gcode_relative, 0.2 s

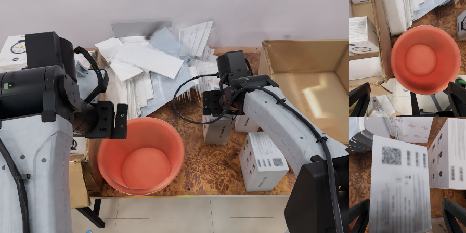R 440 -107 177, 55 -6 -83, -3 -100 5, 93. L 274 209 314, 46 -2 -89, -3 -100 1, 98. Camera -9 51 720, 60 -1 -80, -1 -100 0

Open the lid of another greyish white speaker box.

T1 G91 G1 X-0.7 Y-2.8 Z11.3 A-2.8 B-1.6 C0.5 S78.9
